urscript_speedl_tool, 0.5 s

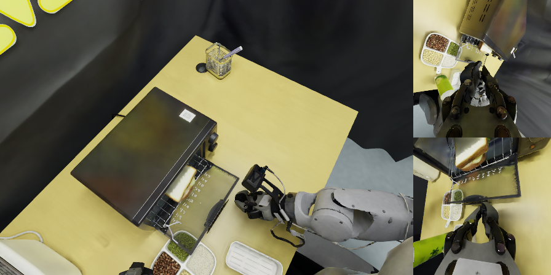R 85 663 111, -78 59 19, 50 42 75, 0. L -131 480 -41, -7 75 66, -8 -66 74, 0. Camera 765, 0 90 43, 100 0 0

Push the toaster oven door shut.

speedl(in_tool([-0.015, 0.075, 0.000, 0.29, -0.20, 0.61]), a=5) # right
rq_move(255) # right
speedl(in_tool([0.000, 0.000, 0.000, 0.00, 0.00, 0.00]), a=5) # left
rq_move(255) # left
